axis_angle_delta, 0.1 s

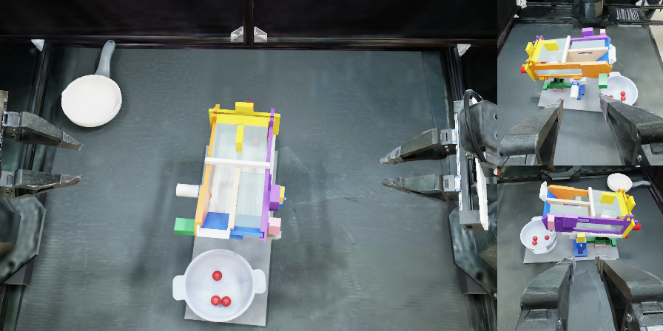R 29 -192 306, 8 87 -48, 100 -8 1, 20. L 31 211 316, 8 -89 -46, -100 -9 2, 37. Camera -173 -23 868, 35 2 -94, 2 -100 -1

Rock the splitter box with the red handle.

right position: 0.0 0.0 0.0; rotation: -0.20 0.31 0.93 0.1; gripper: 2.1
left position: -0.1 -0.6 -1.1; rotation: 0.85 -0.47 -0.24 2.3; gripper: 3.7
